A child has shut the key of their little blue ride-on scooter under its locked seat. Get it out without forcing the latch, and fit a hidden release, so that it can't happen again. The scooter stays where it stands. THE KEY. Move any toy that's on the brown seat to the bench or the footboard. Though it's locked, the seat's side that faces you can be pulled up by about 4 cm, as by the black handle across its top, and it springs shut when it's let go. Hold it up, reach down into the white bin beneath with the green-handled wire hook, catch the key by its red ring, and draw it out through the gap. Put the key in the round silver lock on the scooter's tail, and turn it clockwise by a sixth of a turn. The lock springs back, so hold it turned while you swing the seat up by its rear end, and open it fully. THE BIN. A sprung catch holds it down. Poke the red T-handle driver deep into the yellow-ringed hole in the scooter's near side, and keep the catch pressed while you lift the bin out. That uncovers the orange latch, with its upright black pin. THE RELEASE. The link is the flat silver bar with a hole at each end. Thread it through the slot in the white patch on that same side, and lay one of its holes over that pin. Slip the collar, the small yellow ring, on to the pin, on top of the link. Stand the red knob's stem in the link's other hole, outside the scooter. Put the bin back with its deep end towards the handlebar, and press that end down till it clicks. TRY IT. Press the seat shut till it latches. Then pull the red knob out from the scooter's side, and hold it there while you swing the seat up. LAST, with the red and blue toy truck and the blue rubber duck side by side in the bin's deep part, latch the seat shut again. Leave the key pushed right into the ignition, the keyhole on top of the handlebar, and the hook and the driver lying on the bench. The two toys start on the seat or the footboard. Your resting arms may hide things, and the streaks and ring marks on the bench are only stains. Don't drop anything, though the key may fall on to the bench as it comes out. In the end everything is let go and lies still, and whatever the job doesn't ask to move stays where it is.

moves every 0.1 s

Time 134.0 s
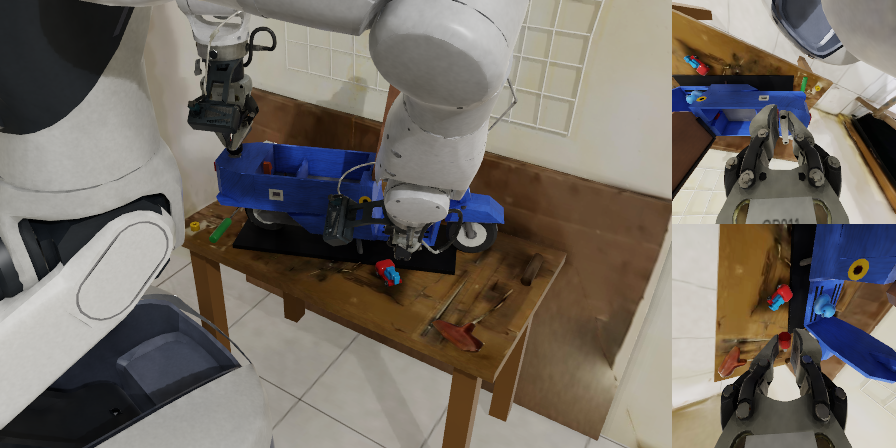C533 R522643454502582558517443580016e517529368 L454613480499600501401499516011e424504534

R500500500500515510490 L513511482502500499490
R499500500500521515490 L515517478504501499490
R499500500500523517490 L516519472504501499490e521525472
R500500500500515510490 L511512482e511518483
R501500499500516511490 L509515482502500500490
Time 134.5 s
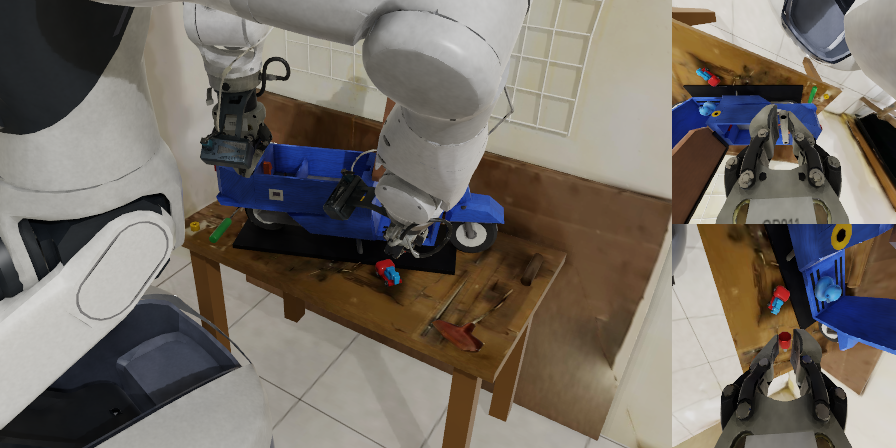C533 R521643455502582557556452568016e516531367 L460620470500600506401499517011e433512524

R500500499500523517490 L512521481504501499490
R500500500500525517490 L512525477504501499490
R491491509503514515490e495506492 L507527487502501500490
R481482518507504513490e496504493 L502529495501502500490e496532493
R484484517506501510490 L499522501e493528500
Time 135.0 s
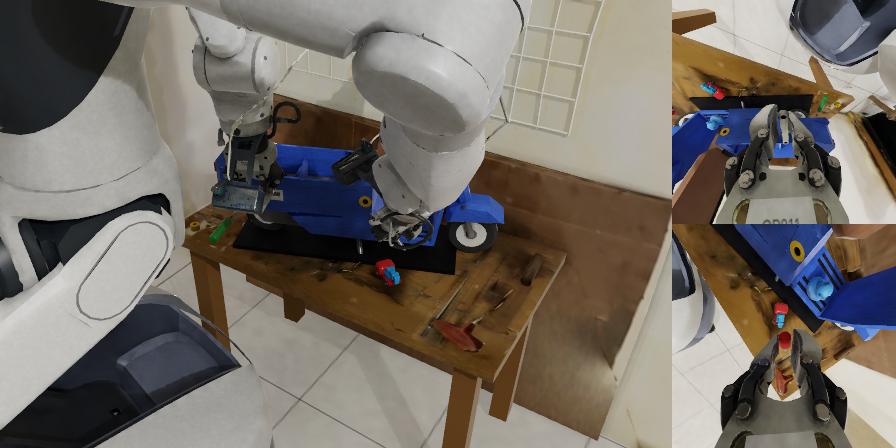C533 R517639459495579561582469547016e514532364 L464633463501599511402499520011e436524514

R483484516506500510490 L496523499
R480481519507501512490 L499527502499501500490
R484484516506501509490 L497523503
R483484517506500509490 L498511502e493516502
R479481520507500512490 L500503501e493513504
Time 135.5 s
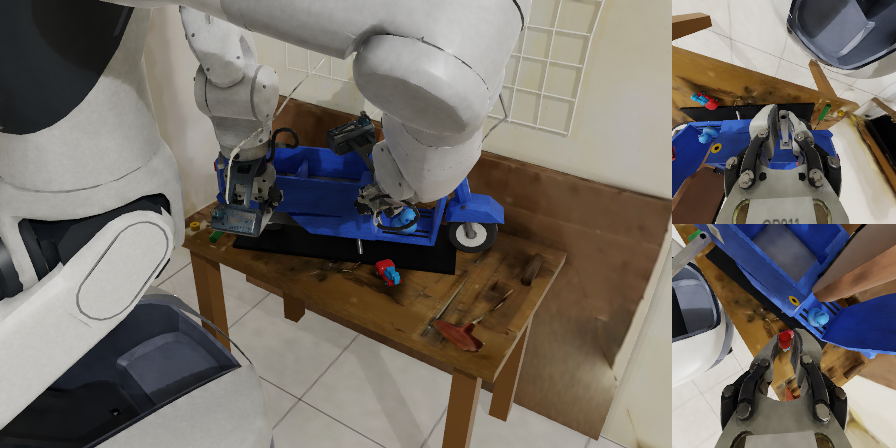C533 R509630467482570570588480543016e514533365 L463641464501599510402499521011e433532514

R483484517506500510490
R483485516506500510490
R482483517506501511490
R484484516506501509490e498507501
R490491509504500505490e498506499 Le495508503
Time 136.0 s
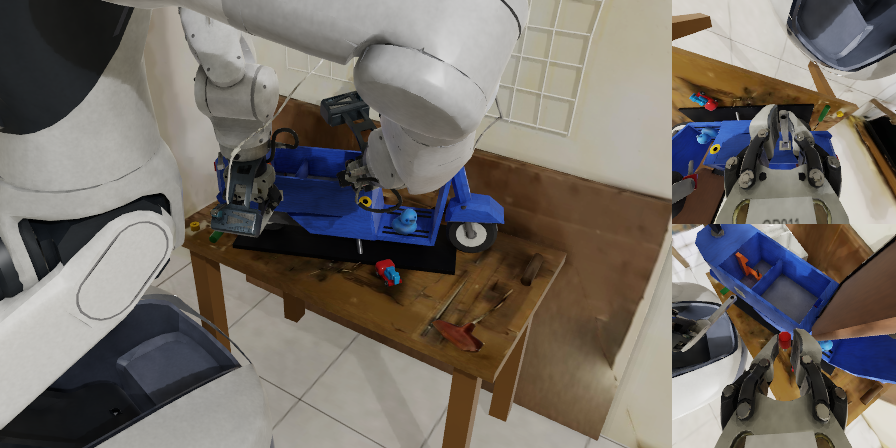C533 R501622475473558577591490540015e515534366 L463642464501599510402499521011e432534514

R490493507503500505490 Le494509503
R490492508503500505490 L499500498
R491491508503500505490
R492493507502500504490
R493494506502499503490
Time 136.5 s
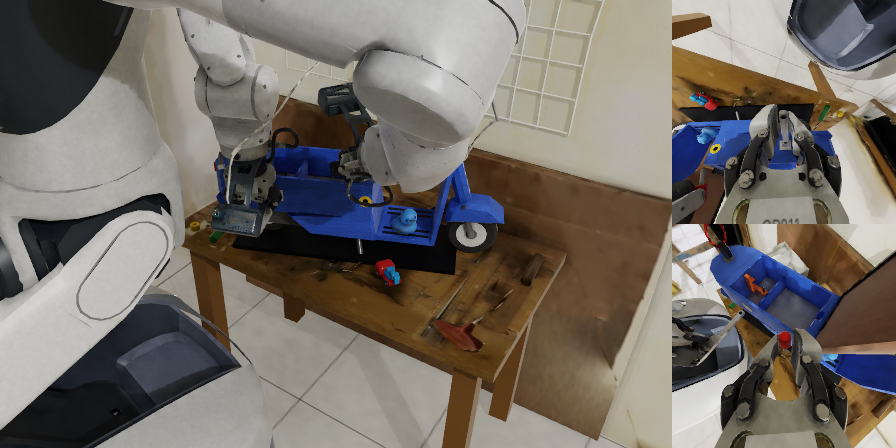C533 R499619478470553579592495539015e515536367 L463642464501599510402499521011e431536515

R493494505502499503490 Le496507501
R494495505502500503490 Le495508502
R494495505502500503490 L499500498
R494495505502500503490
R496497503
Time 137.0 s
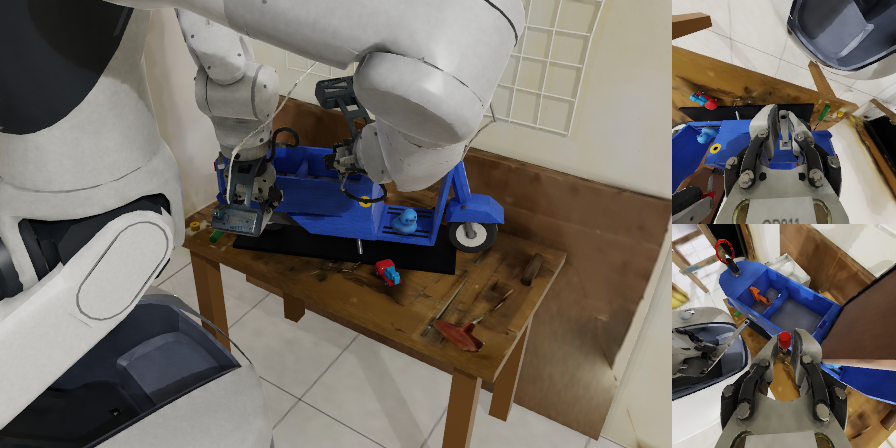C533 R496617481467549581592498539015e515536368 L463641464501599510402499521011e430537516

R498499501
hold
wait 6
L501500504500501500490
L501500507
L501500506501501500490
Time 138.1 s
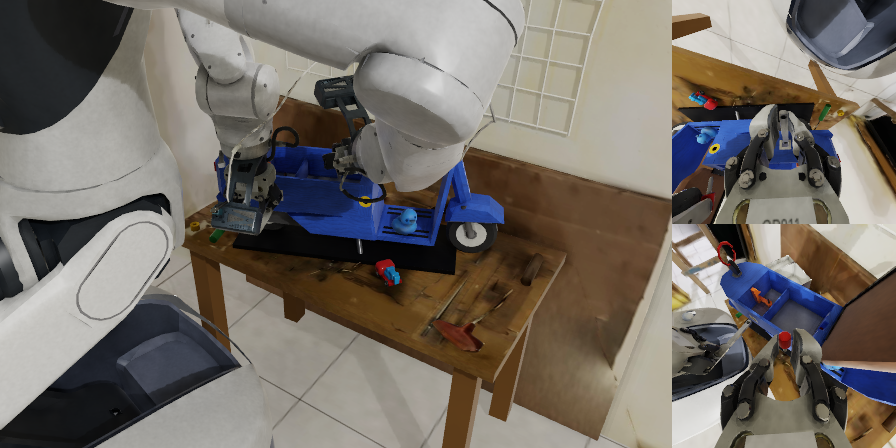C533 R495617481467548581592499539015e515536368 L463642465501600510402499521011e429537516

L502500506
L502500507
L502499506
L502499506
L502500506
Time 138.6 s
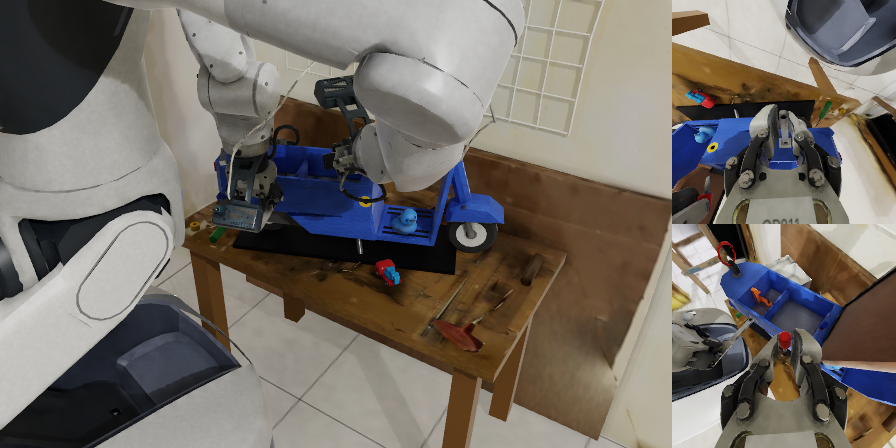C533 R495617481467548581592499539015e515536368 L464642467501599510402499522011e429537518

L502500506
L502500504
L502499502
L501499501
L501500501
L501500501
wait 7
L502501506501500499490
L503503511503500499490
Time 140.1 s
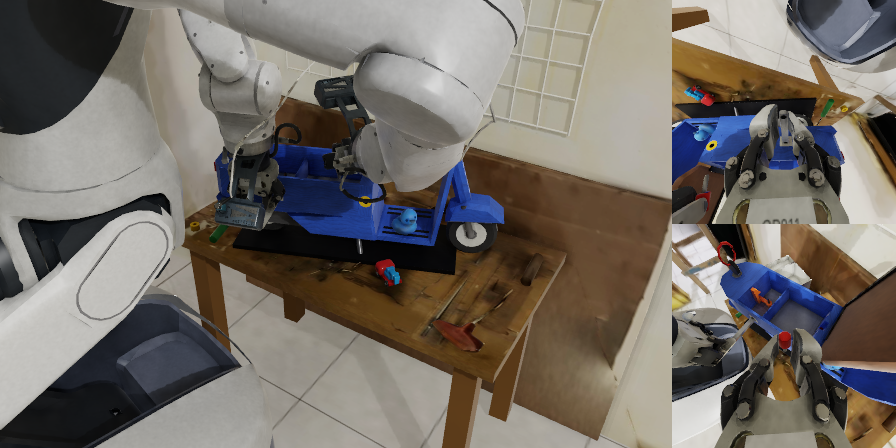C533 R495617481467548581592499539015e515536368 L464642469502599512403499522011e429536518

L503505514507500499490
L503506514510500498490
L501507510510500498490
L501507511511500498490
L501505512511500498490
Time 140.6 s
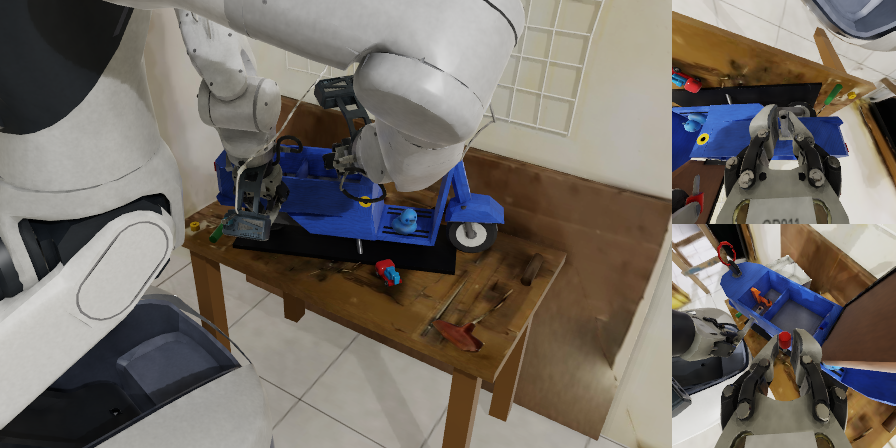C533 R495617481467548581592499539015e515536368 L466644477506595530402499522011e431538513

L501504511511500498490e499511489
L501503511508500499490e498508493
L500502508505500500490
L501500506
L500499504
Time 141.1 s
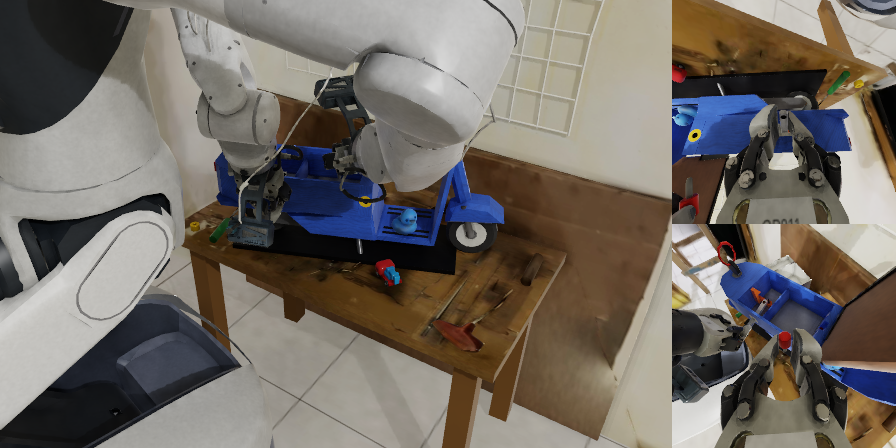C533 R495617481467548581592499539015e515536368 L467645482508591540402499522011e431540511

L500498505
L500498507
L501498506
L501498506
L501498506
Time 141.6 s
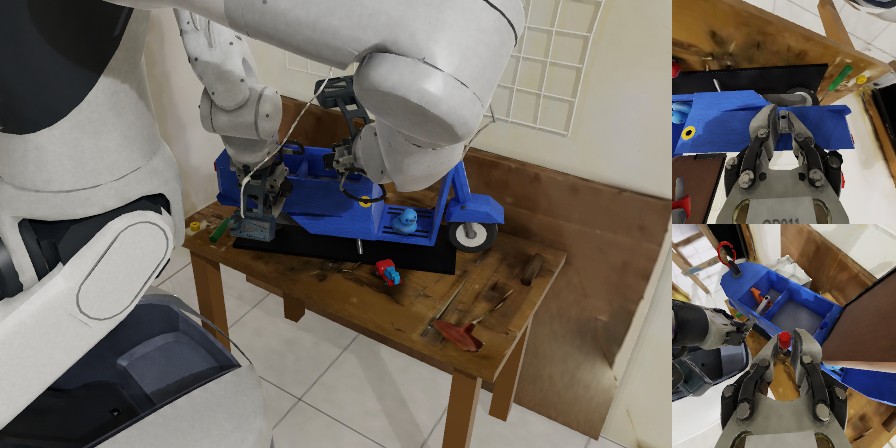C533 R495617481467548581592499539015e515536368 L468644485507591540402498522011e431539513

L500498504
hold
hold
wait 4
L500500500498500500490
L501500499497500500490
